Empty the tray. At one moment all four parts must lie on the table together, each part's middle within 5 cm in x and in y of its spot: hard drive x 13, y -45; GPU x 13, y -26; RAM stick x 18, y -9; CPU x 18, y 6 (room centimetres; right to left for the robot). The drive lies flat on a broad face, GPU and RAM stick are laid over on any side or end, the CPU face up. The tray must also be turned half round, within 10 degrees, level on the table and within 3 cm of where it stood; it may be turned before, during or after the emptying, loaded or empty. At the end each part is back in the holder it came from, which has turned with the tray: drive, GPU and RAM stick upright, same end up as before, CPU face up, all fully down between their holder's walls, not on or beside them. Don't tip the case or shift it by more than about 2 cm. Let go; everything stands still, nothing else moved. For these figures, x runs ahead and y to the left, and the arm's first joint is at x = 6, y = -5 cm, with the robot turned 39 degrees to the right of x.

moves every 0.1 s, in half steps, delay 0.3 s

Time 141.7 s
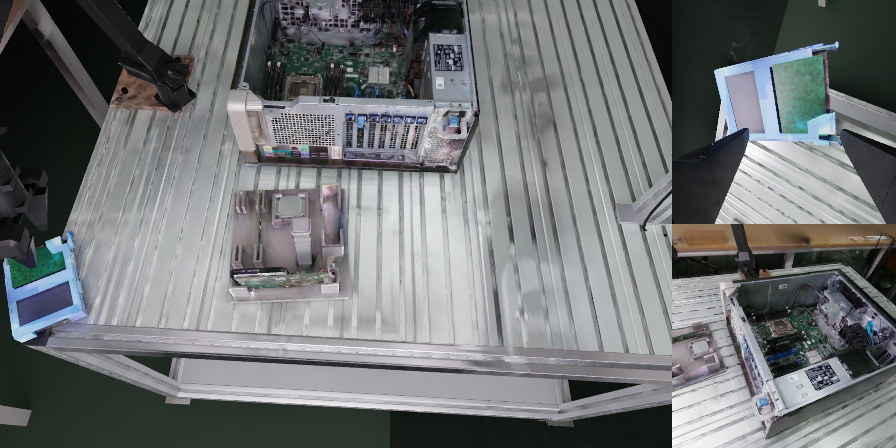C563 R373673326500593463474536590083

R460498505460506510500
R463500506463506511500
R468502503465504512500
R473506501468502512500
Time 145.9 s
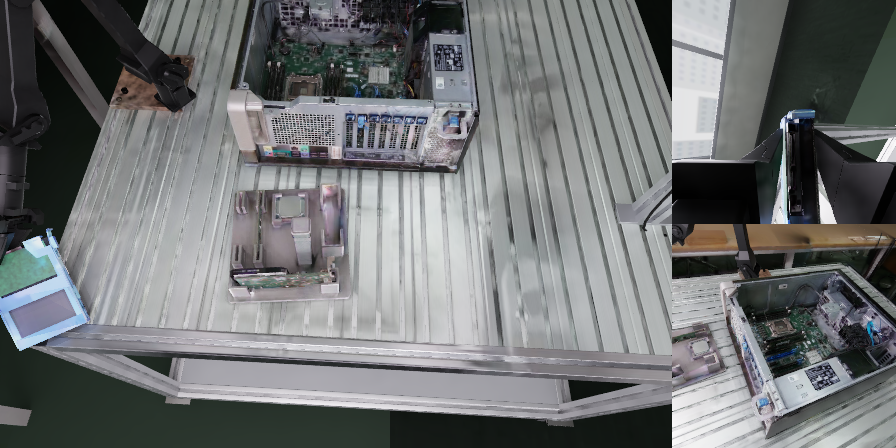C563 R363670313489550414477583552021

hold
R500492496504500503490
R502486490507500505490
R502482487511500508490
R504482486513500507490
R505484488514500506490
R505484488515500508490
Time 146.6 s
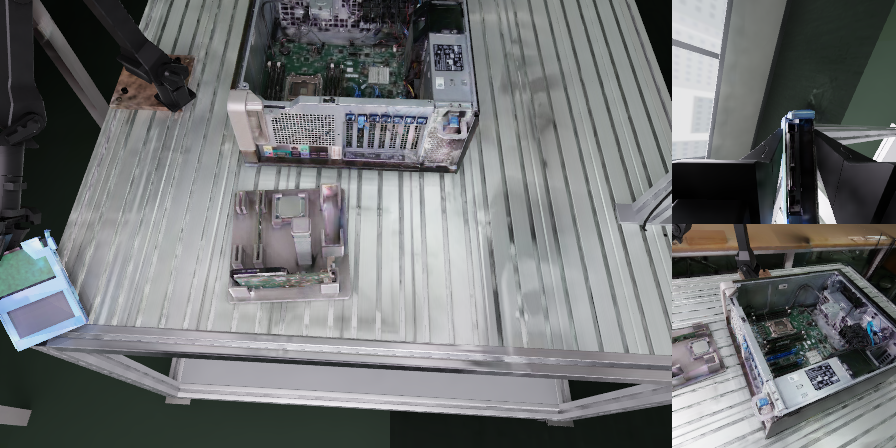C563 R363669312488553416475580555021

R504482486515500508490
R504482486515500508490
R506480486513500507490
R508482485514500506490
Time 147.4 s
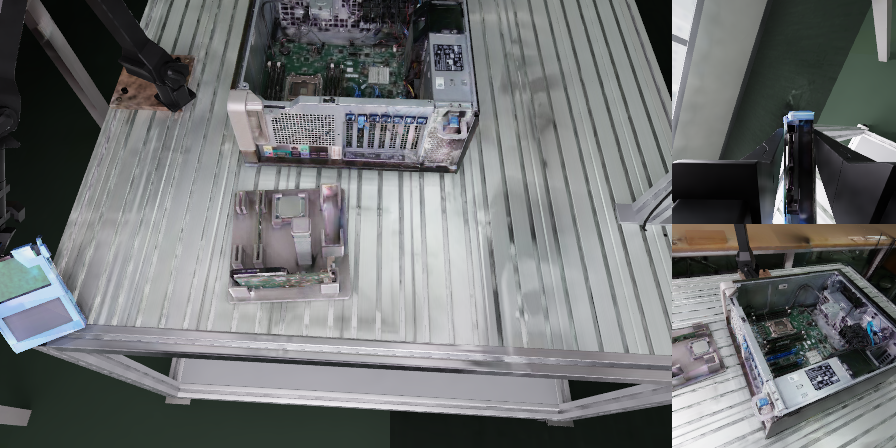C563 R366662307482568429468564570020

R571468510517492498490
R596464519516486496490
R609470526518482495490
R608476529520478496490
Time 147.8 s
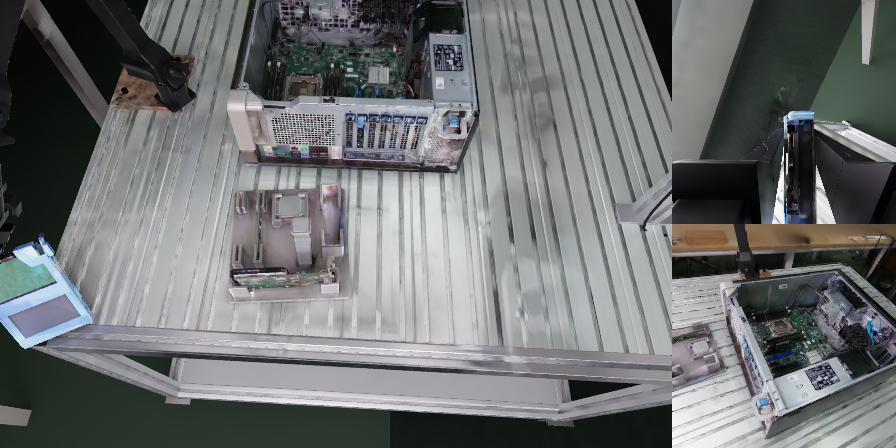C563 R372658306481576437464554576020

R607478532521474498490
R610480532522472499490
R610480532520470503490
R611480534520468503490
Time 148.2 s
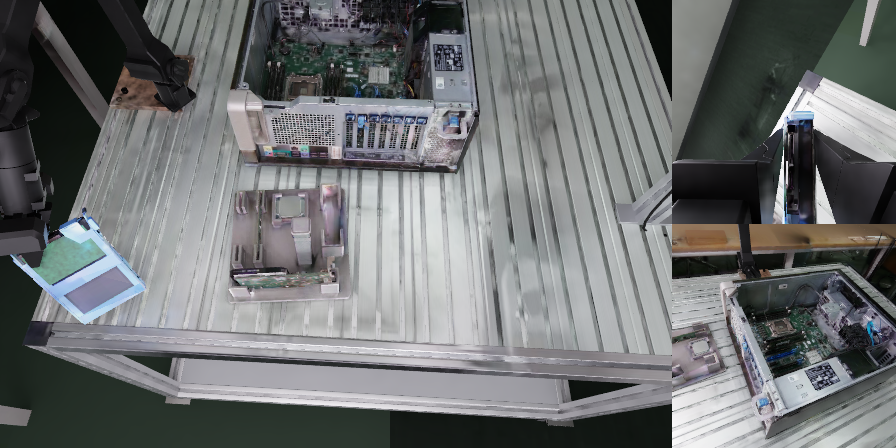C563 R393652311492584446455545577020

R608480533518468504490
R608482533515466503490
R606484534513466502490
R607484536513466502490
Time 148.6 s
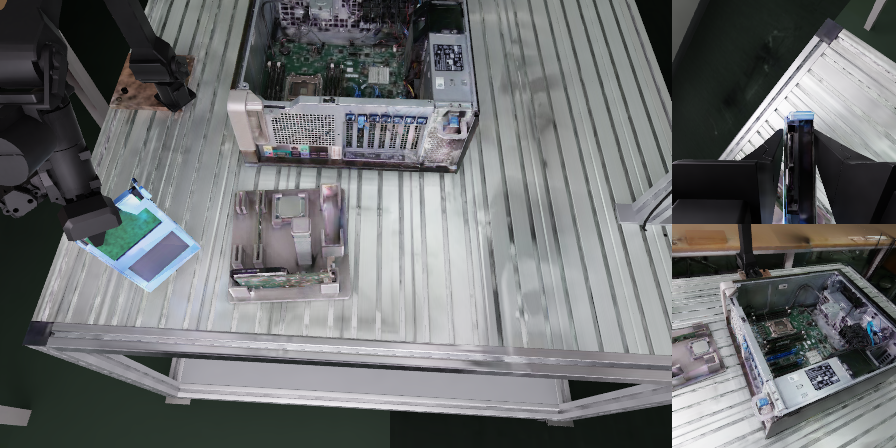C563 R415648318500591458439533572020

R608484538513464502490
R610486537514464501490
R610484537511464499490
R608484533510468497490
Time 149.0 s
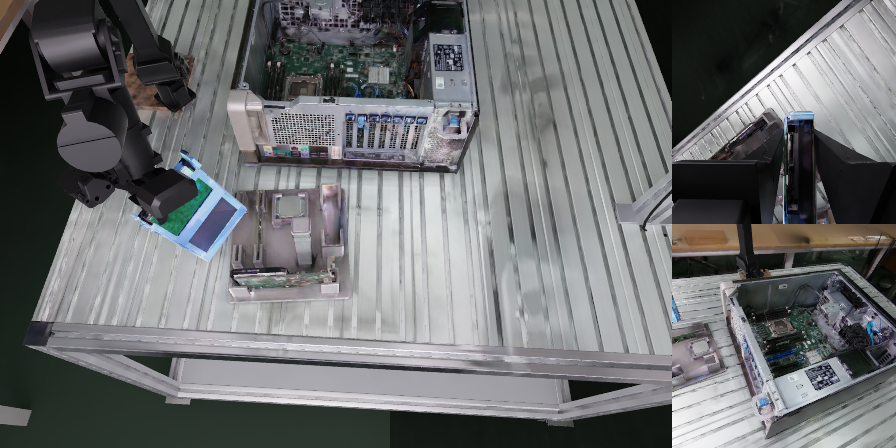C563 R437645325507594468422526558020

R609482531505472493490
R612482527502476490490
R614482523497478490490
R613482522495478491490
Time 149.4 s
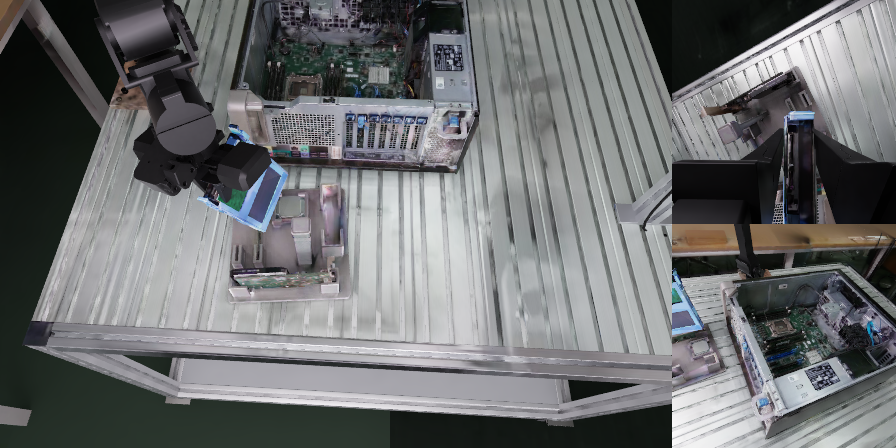C563 R458642332515596477411523539020

R605484510483476507490
R597488503473472521490
R570494495463470538490
R545496490462472543490
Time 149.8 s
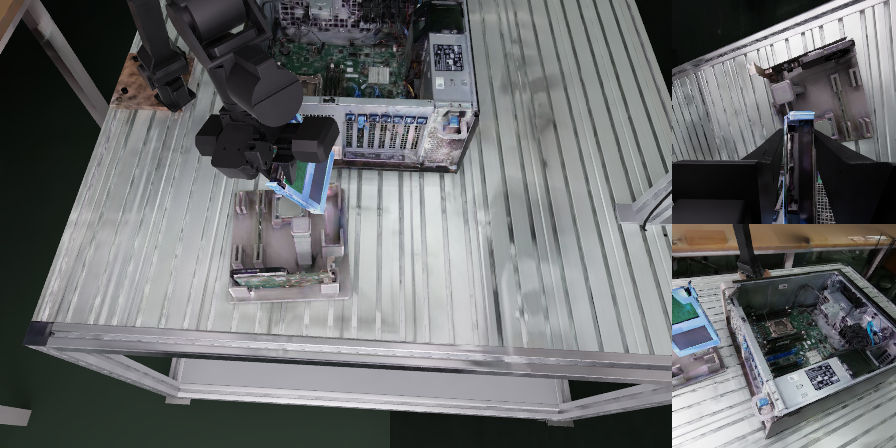C563 R481639337523595478407528524020

R522508491470480534490
R511522492481486524490
R504528495490494512490
R501522497496498505490
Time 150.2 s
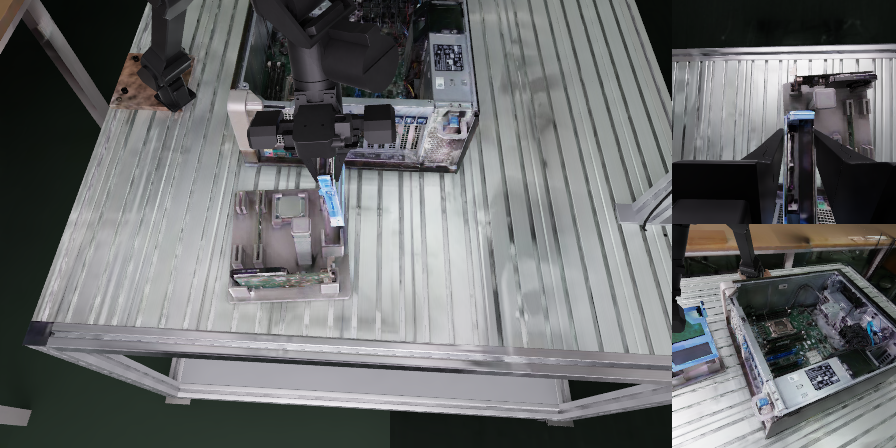C563 R494638336507591460400507500020

R500512500
hold
hold
R500496500
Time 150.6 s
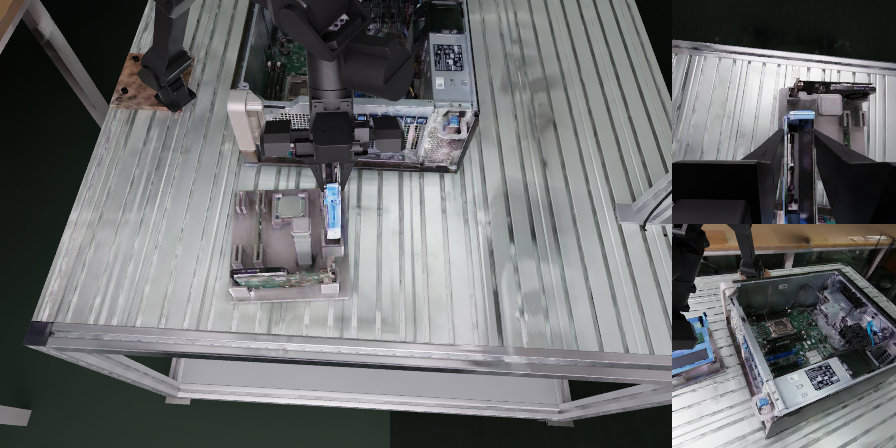C563 R495643336502589454400499495020

R500496500
hold
hold
hold
hold
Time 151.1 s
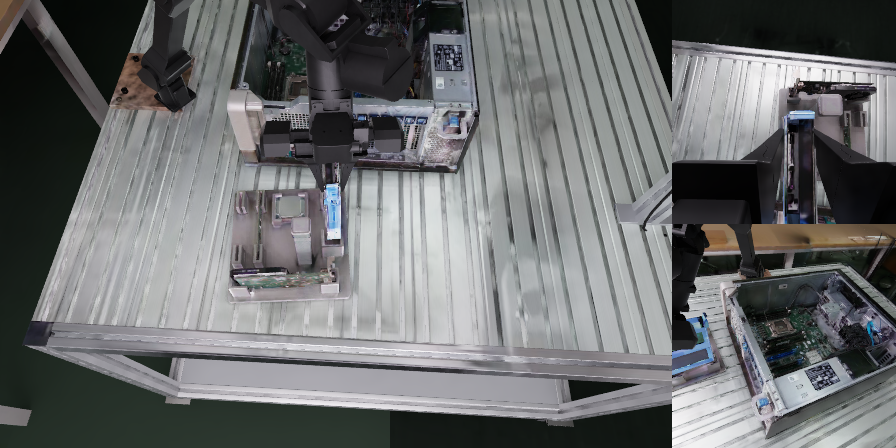C563 R495643336502589454400500495020

R501502497503502501490
R499504494506502503490
R499504494506500503490
R500506496
R502510499
R502510499
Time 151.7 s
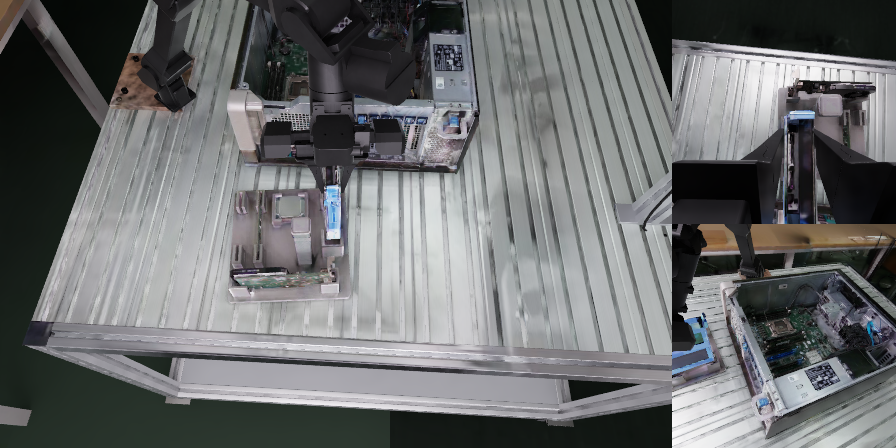C563 R495644335501590456400499496020

R502512499
R500510500
R500510500
R501508502
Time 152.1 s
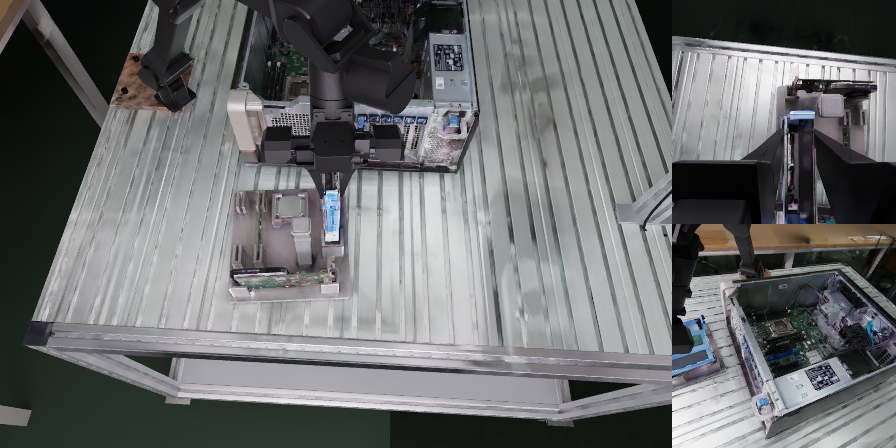C563 R495645335500590457400498496020

R500508500
R502510499
R502510499
R501510502
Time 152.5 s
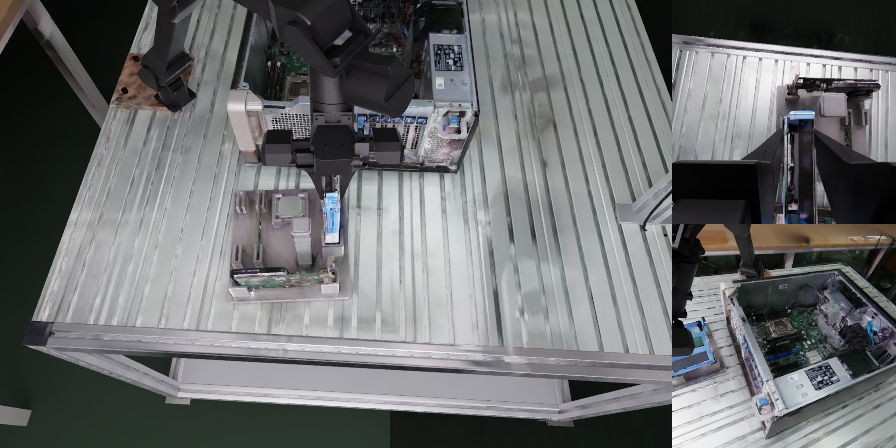C563 R495647335500590457400498496020

R500508500
R500508500
R502506499
R501510502
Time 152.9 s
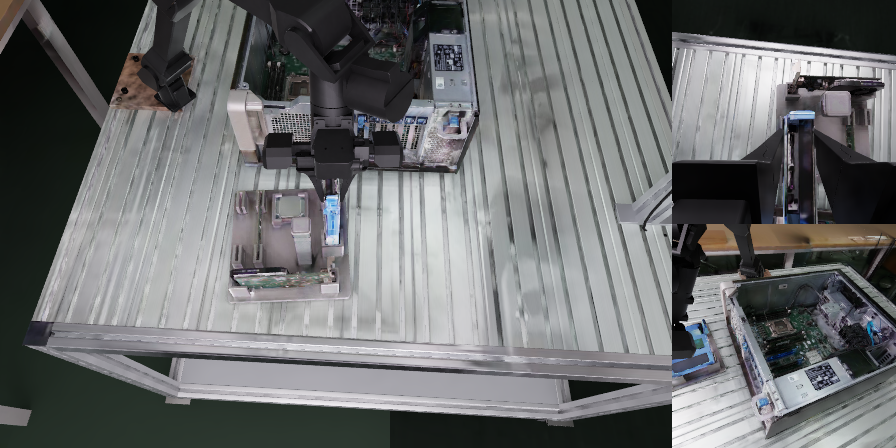C563 R495649335500590457400498496020

R500510500
R500512500
R500510500
R500510500
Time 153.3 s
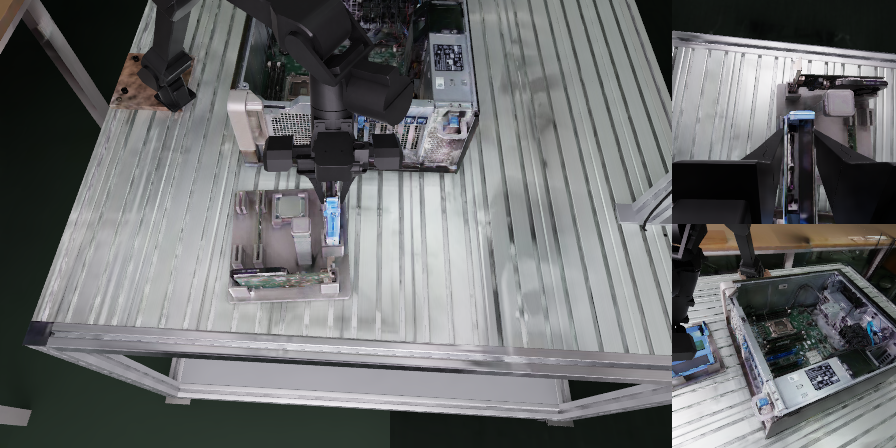C563 R495651335500590457400498496020

R500510500
R500508500
R503506501
R502506499
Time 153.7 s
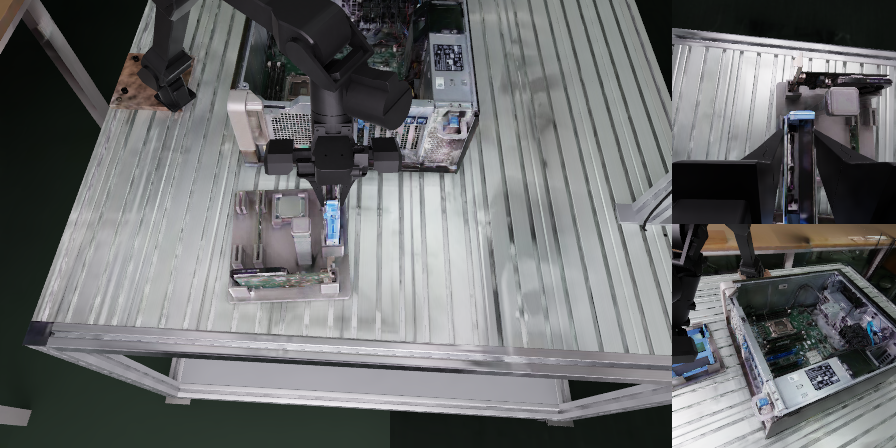C563 R495652335500590457400498496020

R502506499
R500510500
R500510500
R500510500
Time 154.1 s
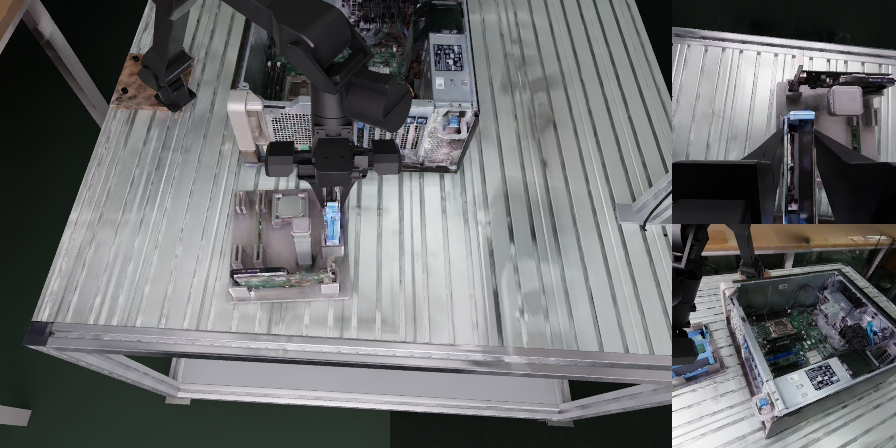C563 R495654335500590457400498496020

R501510502
R500512500
R500508500
R501508502
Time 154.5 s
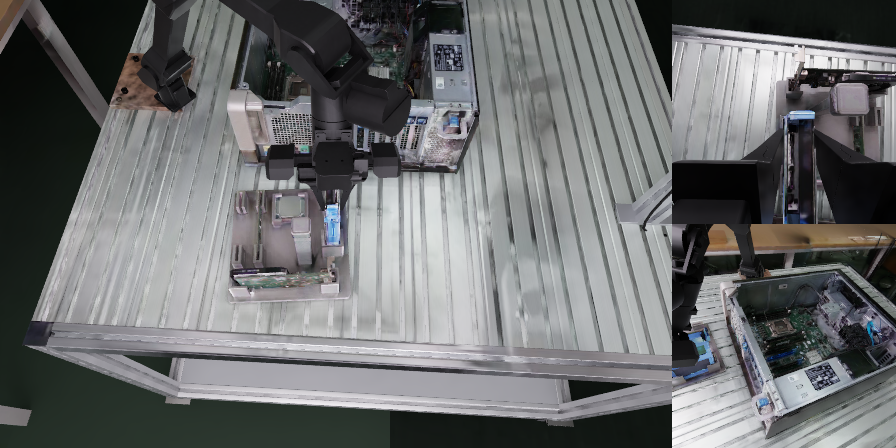C563 R495656335500590457400498496020

R500512500
R500514500
R500500500500500500490
R500500500
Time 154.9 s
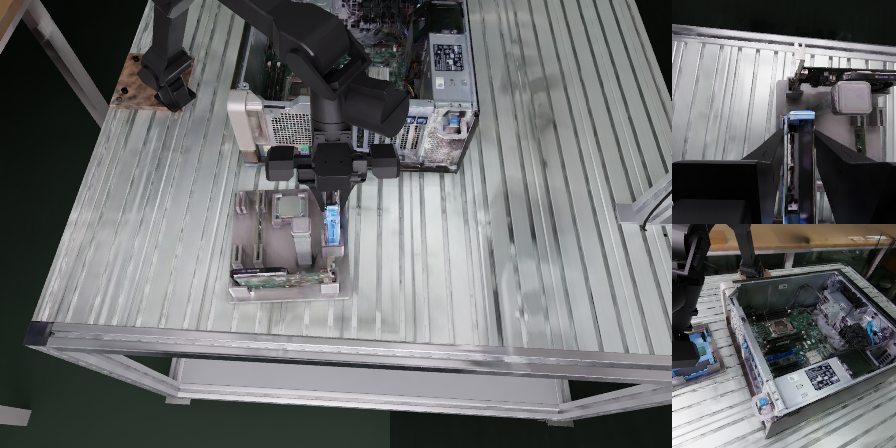C563 R495656335501590457400499496020

hold
hold
R502504499500500500531
R500504500500500500531
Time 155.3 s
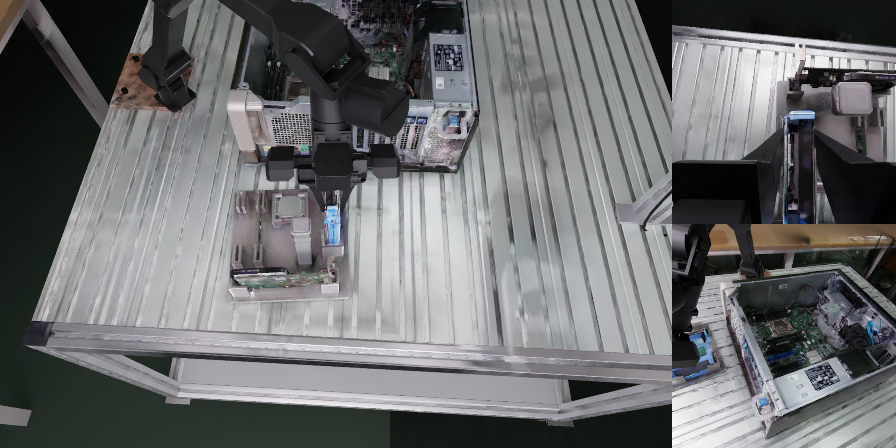C563 R495656335501590456400499496020

R500504500500500500528
R498502501501500502506
hold
hold
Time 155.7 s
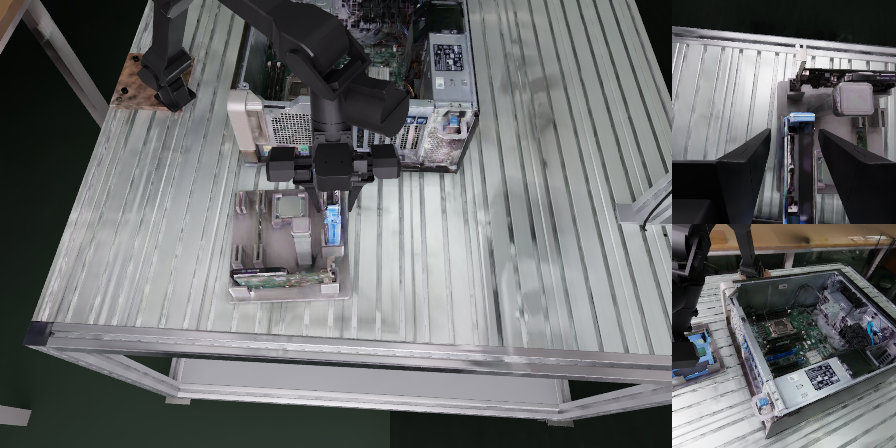C563 R495656334501590456400499496048

hold
hold
hold
hold
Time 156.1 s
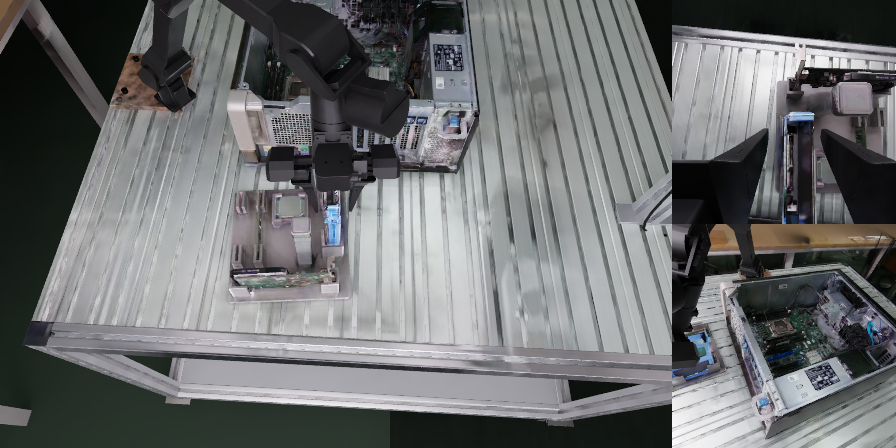C563 R495656335501590456400499496048

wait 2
R500484509
R499466519
R498446522500498500500
R498436522
R478430505507468505500
R460428492515440512500
R457460478521412514505
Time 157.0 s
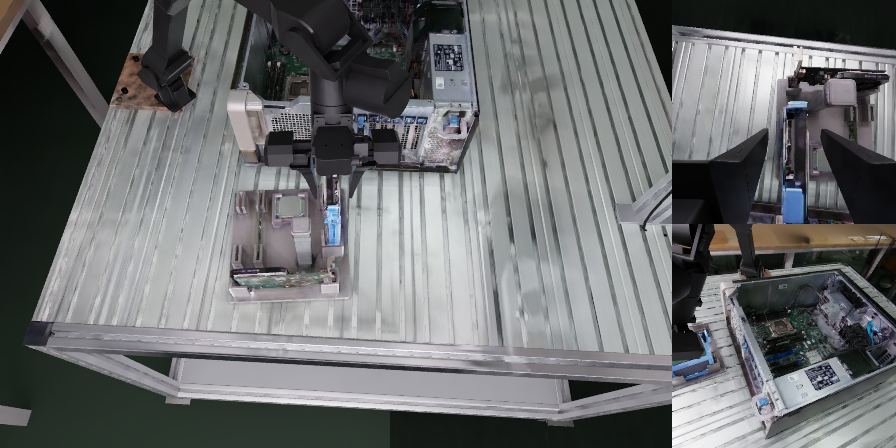C563 R495649338500590457400498495048

R463498477523402513505
R464524474521394509505
R463524472517394502500
R467526472510394493500
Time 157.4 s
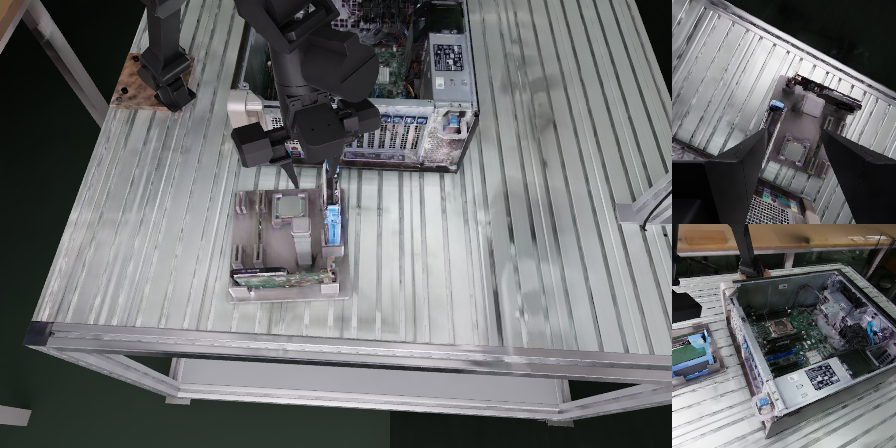C563 R487639336510595470412494452051

R469528471505394484500
R485524472497416481500
R501520472490436481500
R512524485492470489500
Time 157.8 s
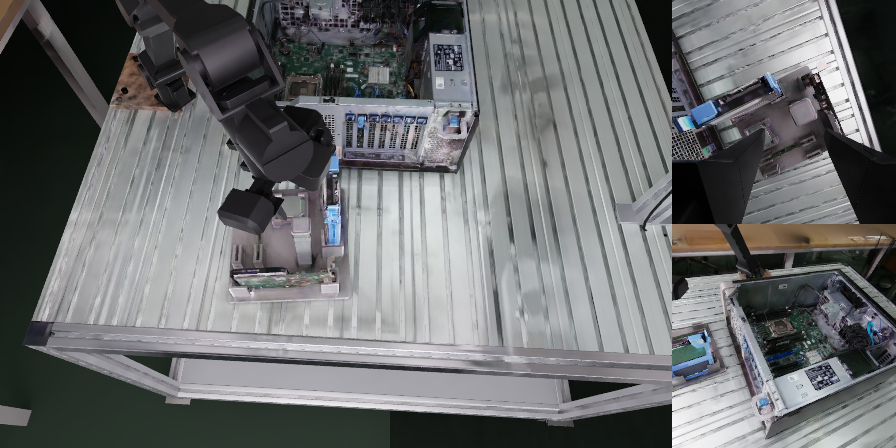C563 R480644329524597494468502405054

R515534494498490496500
R511524499
R504506498
hold
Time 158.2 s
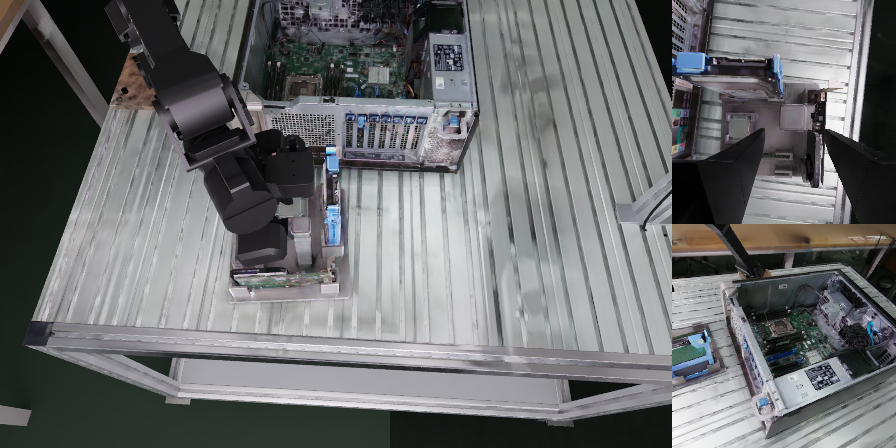C563 R480650325535594502505500400054

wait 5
R502506499
R504512498
R504514500
R504512500
